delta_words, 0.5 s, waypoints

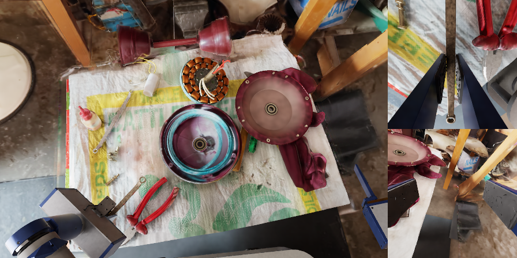R 475 621 131, -7 37 93, 93 -30 20, 86. L -170 701 17, 9 99 11, 77 0 -64, 11. Camera 734, 5 94 33, 100 -5 0

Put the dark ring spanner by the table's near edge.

R up 2 away 1 tipaway 0 L down 17 near 2 tipaway 0 open 15
